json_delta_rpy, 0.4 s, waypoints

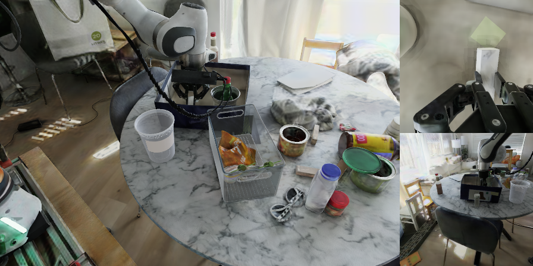R 627 -21 40, -8 7 -99, -65 76 11, 24. Camera 133 -579 569, 51 53 -68, 69 -73 -6

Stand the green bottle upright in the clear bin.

{"arm": {"position": {"x": -0.7, "y": -1.8, "z": -5.7}, "rotation": {"roll": -1.3, "pitch": -0.3, "yaw": -0.5}, "grip": 0.42}}
